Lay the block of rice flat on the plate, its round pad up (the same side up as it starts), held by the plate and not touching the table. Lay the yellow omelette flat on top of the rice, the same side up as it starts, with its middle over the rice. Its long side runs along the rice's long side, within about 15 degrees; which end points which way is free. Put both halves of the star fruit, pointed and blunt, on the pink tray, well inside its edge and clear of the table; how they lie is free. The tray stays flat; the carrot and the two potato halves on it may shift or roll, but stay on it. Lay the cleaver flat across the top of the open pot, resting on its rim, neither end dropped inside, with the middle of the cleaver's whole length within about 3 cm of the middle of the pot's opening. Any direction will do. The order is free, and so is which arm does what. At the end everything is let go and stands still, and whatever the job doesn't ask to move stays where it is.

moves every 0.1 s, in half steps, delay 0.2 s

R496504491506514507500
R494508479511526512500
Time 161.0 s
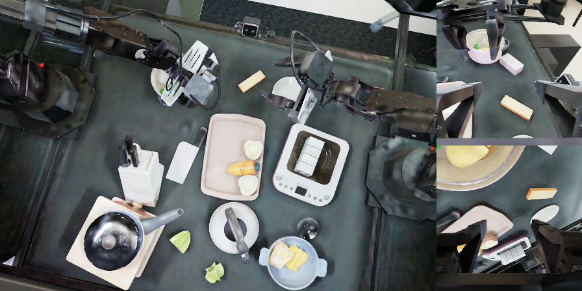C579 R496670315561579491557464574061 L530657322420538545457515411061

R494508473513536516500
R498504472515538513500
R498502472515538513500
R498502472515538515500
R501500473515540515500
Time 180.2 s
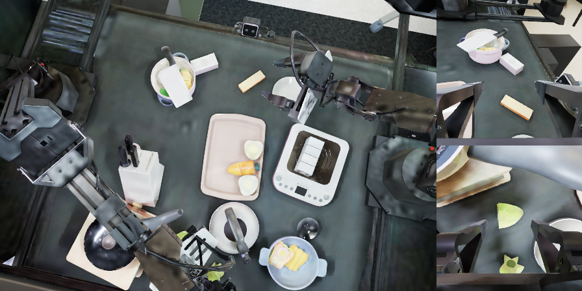C579 R477676224487598514569499572060 L530657322420538545457515411061

R504488499
R502490500
R502492500
R502496500
hold
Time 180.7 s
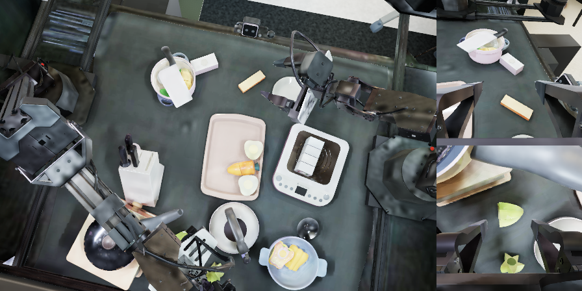C579 R477674223488598513569499572060 L530657322420538545457515411061

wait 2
R498526502
R497548507
R494556509
R494552509
R494544509
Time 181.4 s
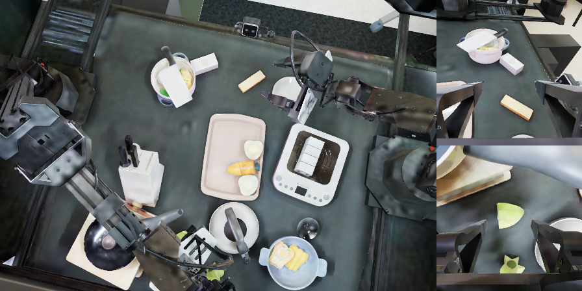C579 R477678224489599512569499572060 L530657322420538545457515411061

R496538509
R495534507
R495532507
R494532509
R496526509
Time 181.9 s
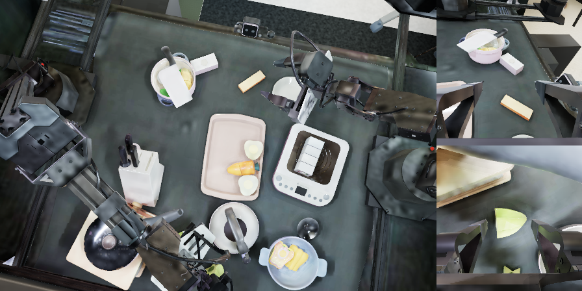C579 R477685224490599512569499572060 L530657322420538545457515411061

R496528509
R496530509
R496528509
R495526507
R495526505
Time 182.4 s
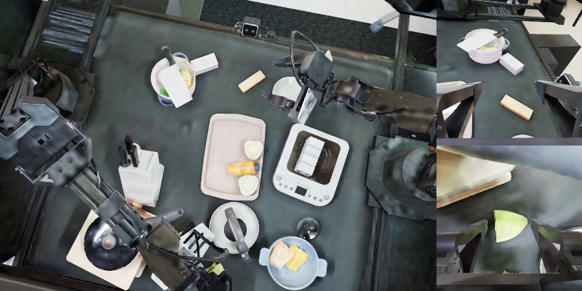C579 R476687224490599511569499572060 L530657322420538545457515411061

R495526507
R495526507
R493526507
R493526507
R493526507
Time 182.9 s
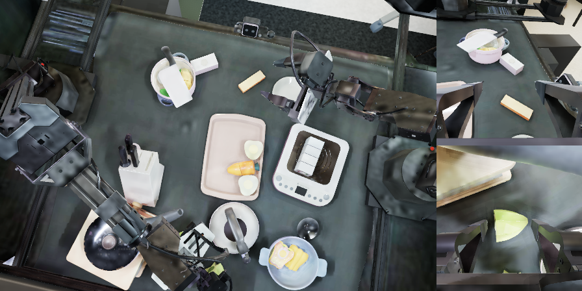C579 R477687224491599511569499572060 L530657322420538545457515411061

R493526507503500505500
R495522507
R497512505
R498506502
hold
hold
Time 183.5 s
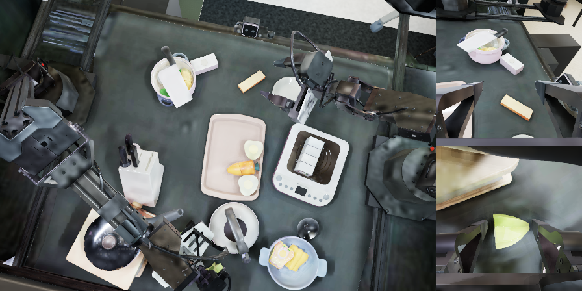C579 R476690225489599512569499572060 L530657322420538545457515411061

hold
hold
hold
R502498502500500500460
R502498502500500500460
R502498502500500500473
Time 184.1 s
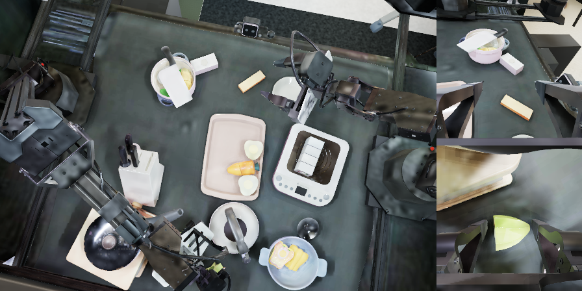C579 R476691225488599512569499572054 L530657322420538545457515411061

R502500500500500498477
R500500500500500498477
R498498498500500500478
R498498500
R506464501
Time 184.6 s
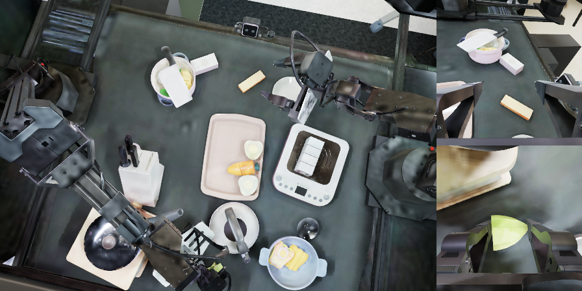C579 R476691225489599512569499572044 L530657322420538545457515411061

R517428503
R527400503
R535384503
R527410501497498495490
R516444499497498495490
R509468496495500495490
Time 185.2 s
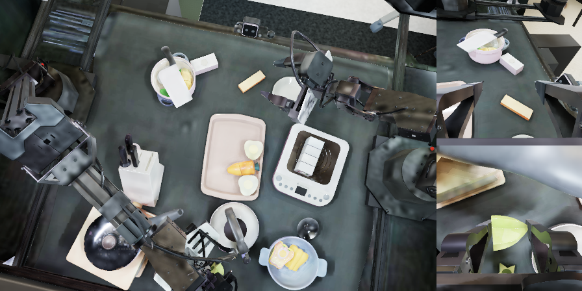C579 R479679226486598514569499572043 L530657322420538545457515411061

R507476494495500495490
R507476494495500495490
R507476494495500495490
R507480496
R505486497
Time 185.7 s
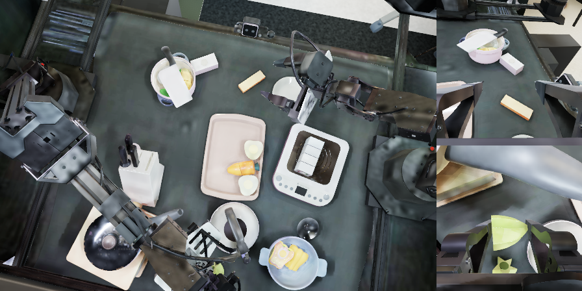C579 R480675227487598514569499572043 L530657322420538545457515411061

R502494500
hold
hold
hold
hold
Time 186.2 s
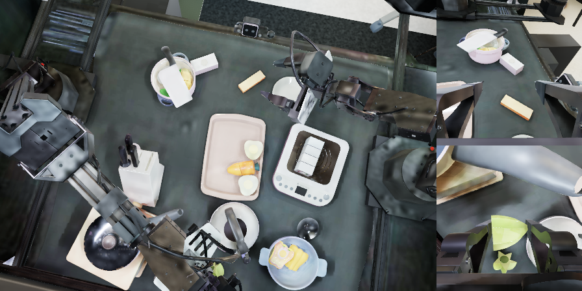C579 R480673226488599512569499572043 L530657322420538545457515411061

R509456506500504500490
R517414513500508500490
R536394534502510500490
R549398549502510500490
R554432564502506500490
R551474569505506503490
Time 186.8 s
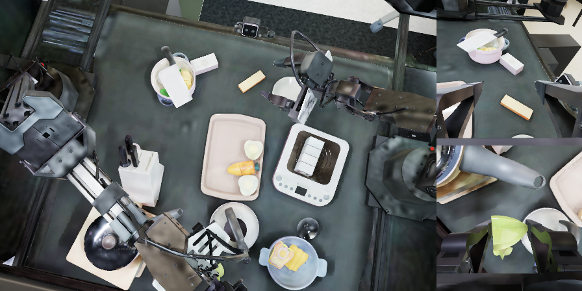C579 R484658228490599512574499568043 L530657322420538545457515411061

R549496570505506503490
R540518567505506503490
R535534570503506504490
R531540573503506504490
R525544572502506502490
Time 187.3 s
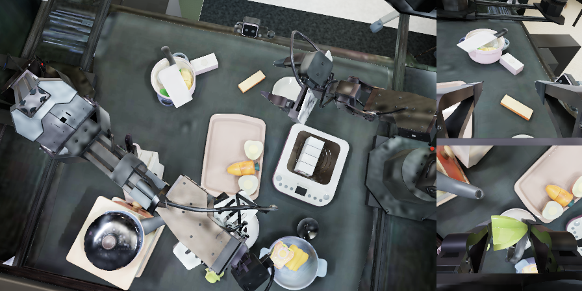C579 R495651243491599513577499563043 L530657322420538545457515411061

R518552570502506502490
R514558567502506502490
R505542544
R503548542502504502490
R499556545500506502490
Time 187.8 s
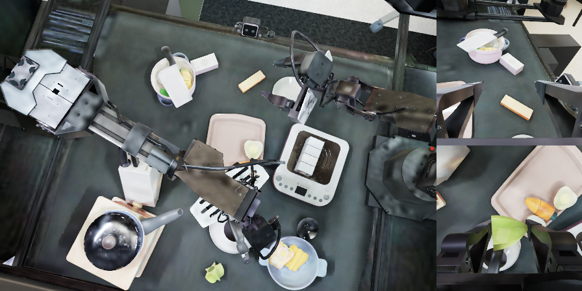C579 R501659258491599513580499560043 L530657322420538545457515411061

R501568553500508502490
R501550543
R498554539502504502490
R494562538503506504490
R494570540503506504490
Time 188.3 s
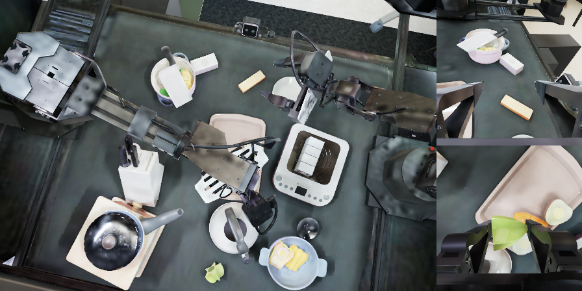C579 R502669267492599513582499557043 L530657322420538545457515411061

R495556536
R494552528
R491550518
R491550514
R488550513501502504490
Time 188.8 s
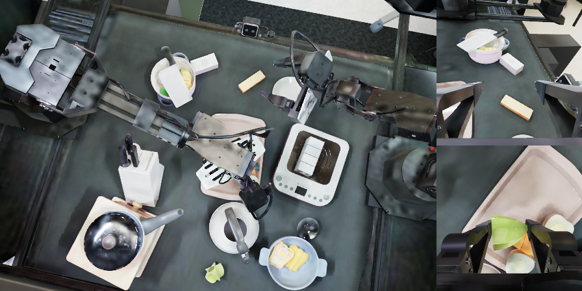C579 R502679274493599514584498555043 L530657322420538545457515411061

R488548513
R488544511503502505490
R488540511503500505490
R488542509504500507490
R488544511504500507490
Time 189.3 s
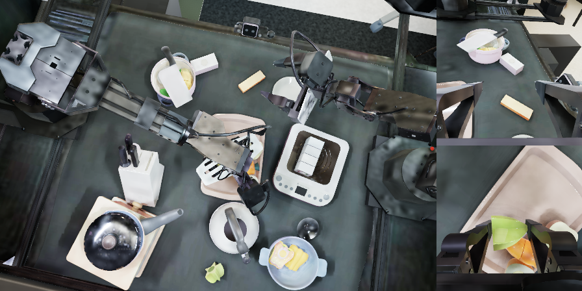C579 R502683275495599513584497554043 L530657322420538545457515411061

R488546511504500507490
R486542509504500507490
R487536507504500507490
R487532505504500507490
R487532505502500508490
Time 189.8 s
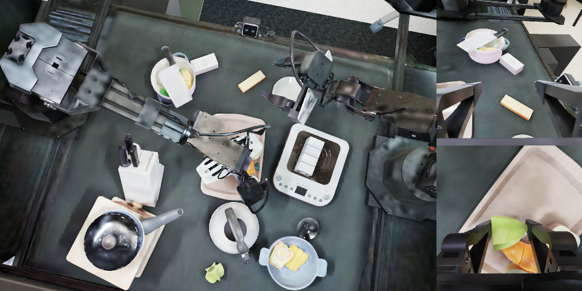C579 R503685276495599513584497554043 L530657322420538545457515411061

R487532505502500508490
R487532505504500507490
R489522504504500507490
R492514502
R496508501
hold
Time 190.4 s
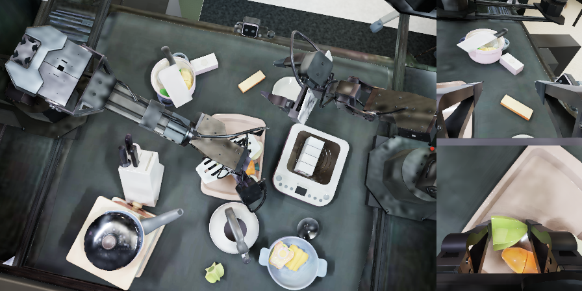C579 R501689277492599514584499554043 L530657322420538545457515411061

hold
hold
hold
R500500500500500498519
R502498498500500498519
R500498498500500500515
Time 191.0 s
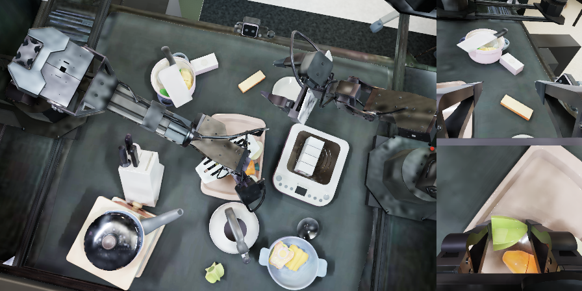C579 R501690277491599515584499554045 L530657322420538545457515411061

hold
hold
hold
hold
R505472495
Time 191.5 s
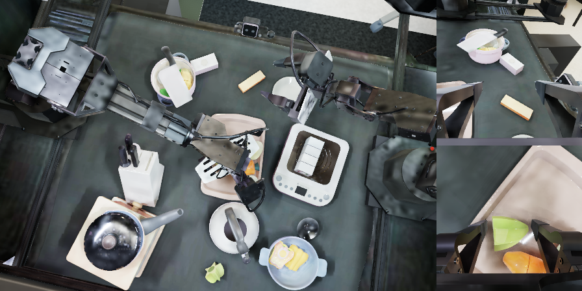C579 R501690277491598515584500554060 L530657322420538545457515411061

R508446490
R508416480497502495500
R510396471494502491500
R504382442491504486500
R496380423490506482500
R490386404489506478500
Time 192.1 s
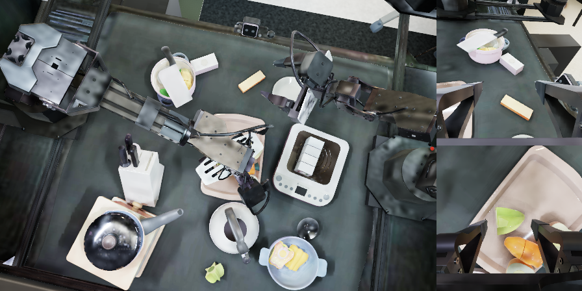C579 R502679275492599514584499554060 L530657322420538545457515411061

R486394393487506478500
R485416399488506482500
R487432409490506484500
R487442417490504484500
R493456444493502487500
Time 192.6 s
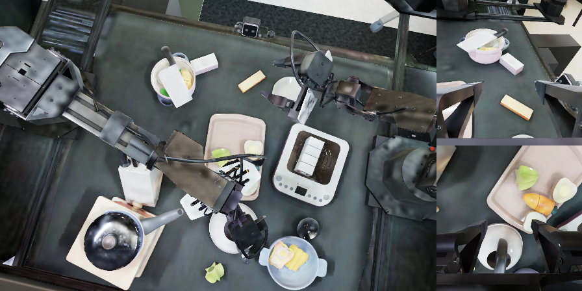C579 R499660256504600508586493551060 L530657322420538545457515411061

R492466442494502489500
R492470432493502487500
R487476417493504485500
R487490435494504491500
R488502433494504491500
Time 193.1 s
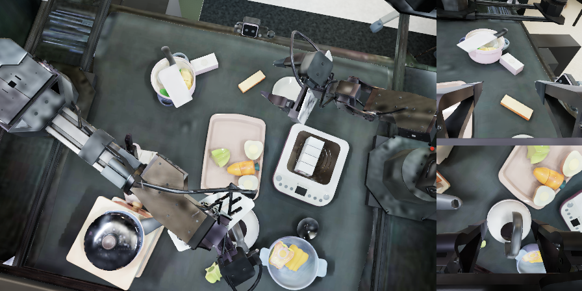C579 R497653242512599504585488551060 L530657322420538545457515411061

R492514432494502491500
R490520420493504487500
R489514437496504491500
R490524441496504491500
R494536442496502489500
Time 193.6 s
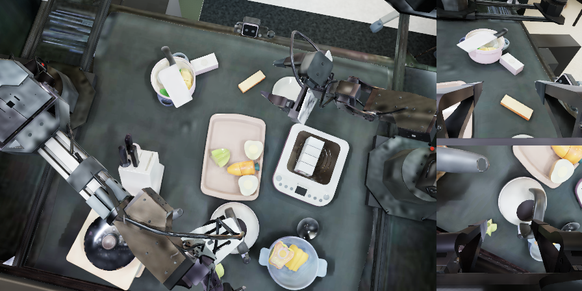C579 R494655228518598499585484549060 L530657322420538545457515411061

R493546438494504489500
R489536449496504493500
R490540463499504494500
R497540476
R500542480
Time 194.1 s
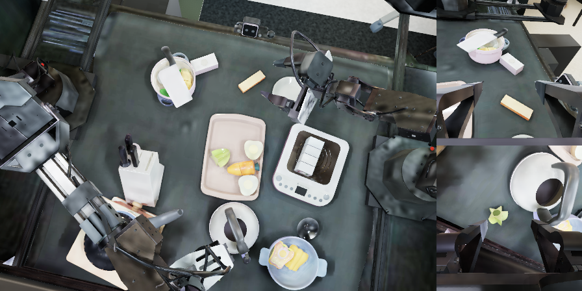C579 R493662216525597496585480549060 L530657322420538545457515411061

R498536482
R497528484500500498500
R497520484
R497520486
R496522489
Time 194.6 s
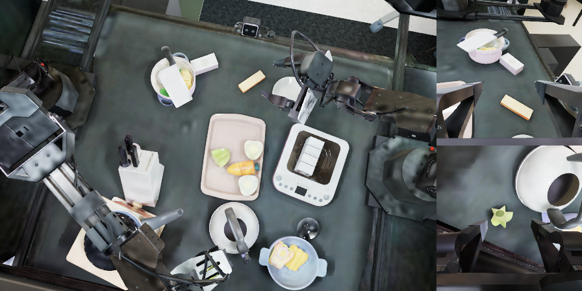C579 R493668213526596495585479549060 L530657322420538545457515411061

R496522489
R496520489500502498500
R496512491
R496506493
R497504496
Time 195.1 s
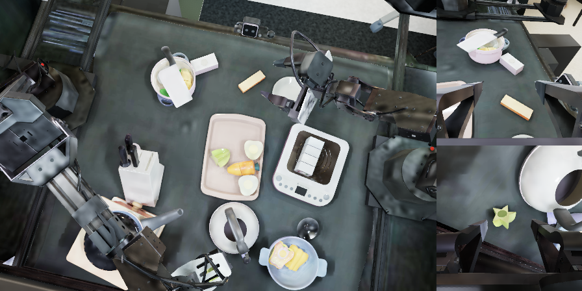C579 R493671211527596495585479549060 L530657322420538545457515411061

R495504495
R495504497
R495504497
R497504496
R498502498
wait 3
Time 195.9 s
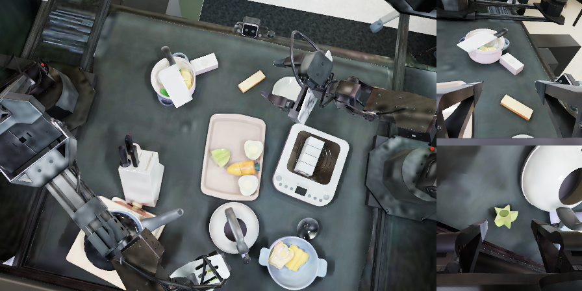C579 R492672211528596494585478548060 L530657322420538545457515411061

R506518480
R513536463500502498500
R512528467
R514526481
R521528494498498498500
R525530501
R523526501
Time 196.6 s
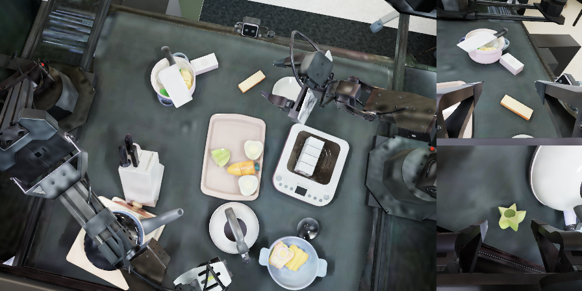C579 R493680206527596495586478547060 L530657322420538545457515411061

R523518503
R523514501
R520508500
R518506500
R519502502
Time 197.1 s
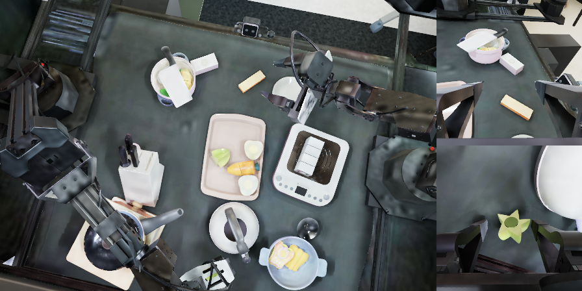C579 R495687206527596495586478547060 L530657322420538545457515411061

R515502501
R511502502
R511502502
R507500503
R507500505
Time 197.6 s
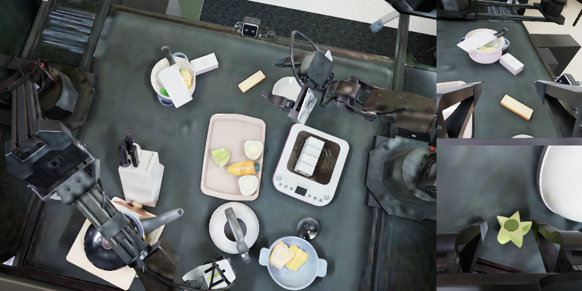C579 R496689205528596495585478547060 L530657322420538545457515411061

R505498505
R505498505
R505498505
R505498505
R507498505
R505498503
R505498503
R503498504
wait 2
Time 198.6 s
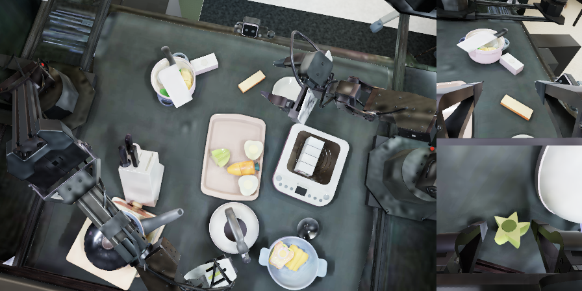C579 R497690206528596495585478548060 L530657322420538545457515411061

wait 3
R500498498500502500460
R500498498500502500460
R500500498500500500470
R500498498500500500478
R500500498500500500479
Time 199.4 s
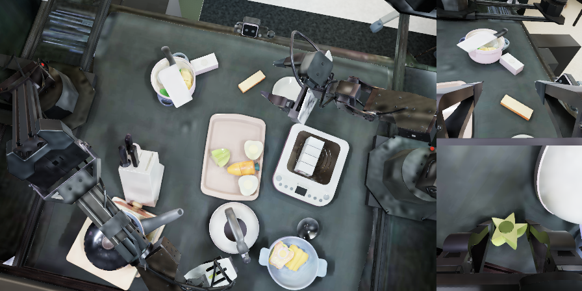C579 R497690206528596495585478548041 L530657322420538545457515411061

R500500498500500500479
R495464507
R489428515
R486396519
R486382521
R491418514
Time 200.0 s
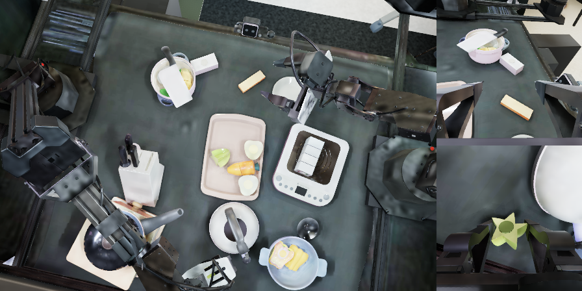C579 R496685207527596496585479548040 L530657322420538545457515411061

R496456509
R499482504
R501488504
R500488502
R500488502
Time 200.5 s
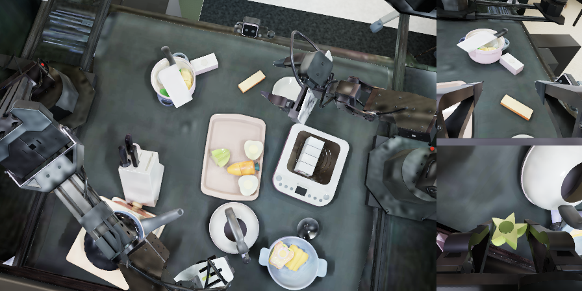C579 R494674209527596495585478548040 L530657322420538545457515411061

R502488502
R502492502
R502496502
hold
hold
hold
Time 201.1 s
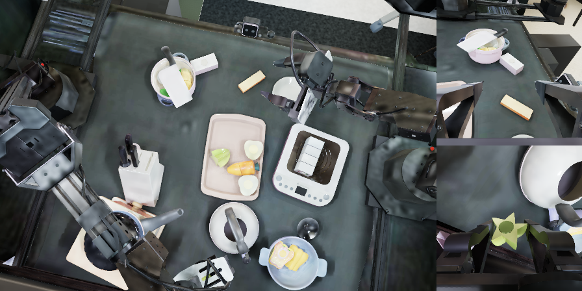C579 R494672210528596495585478548040 L530657322420538545457515411061

hold
R498464521
R499426543
R502412577500502500490
R504424599
R507452601
R507474593
R505486583
